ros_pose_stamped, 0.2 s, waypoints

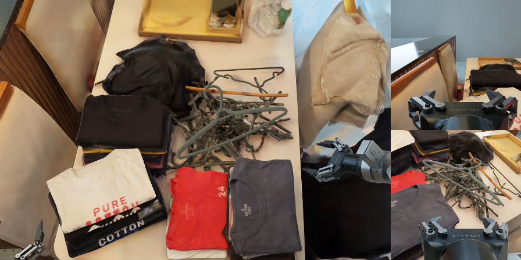R 415 -430 247, 56 36 -75, 66 -74 14, 84. L 426 357 300, 95 -22 -24, -23 -97 -2, 102. Camera 98 -4 1227, 44 -12 -89, -26 -97 0
right_pose: {position: {x: 0.4150, y: -0.4300, z: 0.2473}, orientation: {x: -0.863, y: -0.358, z: -0.351, w: 0.062}}
right_gripper: {position: 0.0844}
left_pose: {position: {x: 0.4264, y: 0.3570, z: 0.2999}, orientation: {x: 0.781, y: -0.097, z: 0.613, w: 0.064}}
left_gripper: {position: 0.1018}

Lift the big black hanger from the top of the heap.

right_pose: {position: {x: 0.4774, y: -0.4119, z: 0.2260}, orientation: {x: -0.843, y: -0.445, z: -0.298, w: 0.054}}
right_gripper: {position: 0.0713}
